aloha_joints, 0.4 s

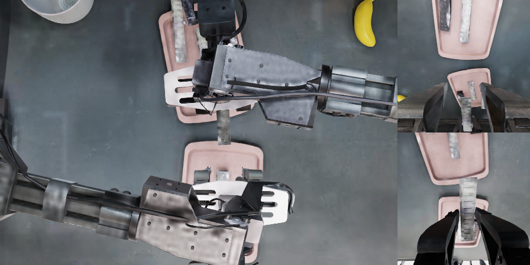R joints -9 19 -14 0 85 75, 74 -23 166, 0 -1 -100, 8 -100 1, 19. L joints -11 33 -34 16 94 78, -38 -31 170, 27 1 -96, -1 100 0, 46. Camera -8 -11 854, 5 3 -100, 2 -100 -3
[-0.186, 0.568, -0.592, 0.274, 1.647, 1.368, 0.73, -0.165, 0.338, -0.250, -0.004, 1.482, 1.313, 0.30]

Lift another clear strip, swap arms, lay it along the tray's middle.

[-0.137, 0.543, -0.540, 0.276, 1.613, 1.404, 0.73, -0.153, 0.303, -0.243, -0.011, 1.497, 1.415, 0.09]
